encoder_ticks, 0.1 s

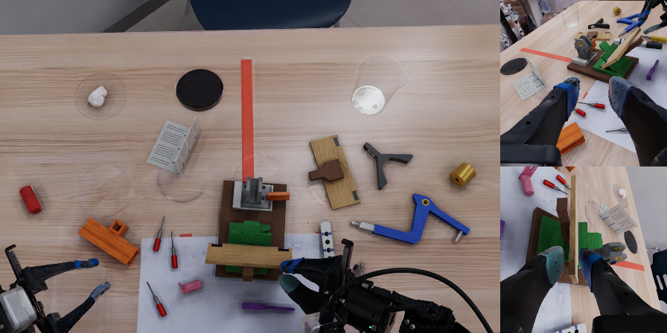R joints 3 43 -53 77 -27 -4 30, 224 -47 93, 45 82 -35, 72 -9 69, 14. L joints 1 -57 43 58 -4 -27 -71, 220 191 151, 48 -87 -12, -88 -46 -15, 25. Camera 125 2 814, 33 -1 -94, -3 -100 0
2084,2532,1446,2924,1739,2008,2395,14,2063,1402,2534,2706,2003,1740,1235,25

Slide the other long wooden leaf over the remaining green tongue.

2048,2571,1484,2959,1820,2034,2357,13,2063,1402,2534,2706,2003,1740,1235,26
